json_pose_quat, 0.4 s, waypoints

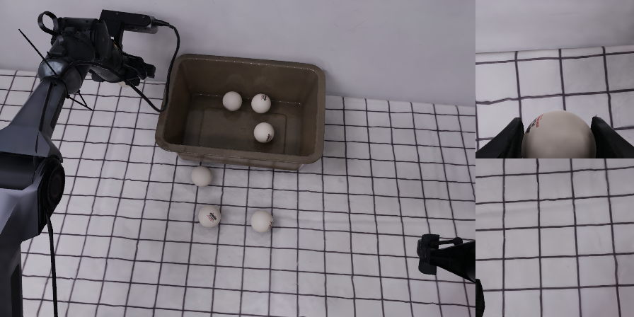R 274 -293 144, 49 1 -87, 1 -100 0, 100. L 577 285 101, 43 -2 -90, -4 -100 0, 39. Camera 2 8 815, 50 5 -86, 11 -99 0
{"right": {"position": [0.274, -0.293, 0.144], "rotation": [0.004, -0.968, -0.005, -0.251], "gripper": 0.100}, "left": {"position": [0.577, 0.285, 0.101], "rotation": [0.004, 0.975, -0.021, 0.222], "gripper": 0.039}}

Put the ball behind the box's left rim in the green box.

{"right": {"position": [0.273, -0.294, 0.143], "rotation": [0.003, -0.968, -0.005, -0.251]}, "left": {"position": [0.560, 0.172, 0.147], "rotation": [-0.094, 0.947, 0.135, 0.277], "gripper": 0.035}}
